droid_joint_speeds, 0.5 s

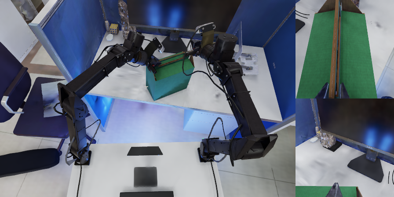R joints 3 71 75 -17 -18 -4, 409 -215 361, 89 38 -25, 39 -92 -1, 0. L joints -37 111 110 -38 21 20, 386 -74 257, 31 -75 -58, -92 -38 0, 14. Camera -164 0 858, 50 -2 -86, -3 -100 1

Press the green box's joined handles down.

[0.23, 0.09, -0.41, 0.51, 0.23, 0.05, 1.00, 0.00, 0.01, 0.02, -0.02, 0.00, 0.00, 0.88]
